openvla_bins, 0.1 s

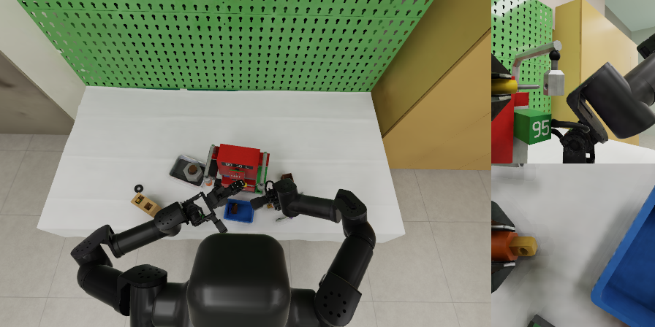R 146 206 1264, 2 40 91, -37 -85 38, 28. L -18 83 984, 85 -48 22, 0 42 91, 15. Camera 1249, 2 -42 -91

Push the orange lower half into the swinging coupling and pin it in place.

128 121 112 128 128 128 0 128 128 128 128 128 128 0
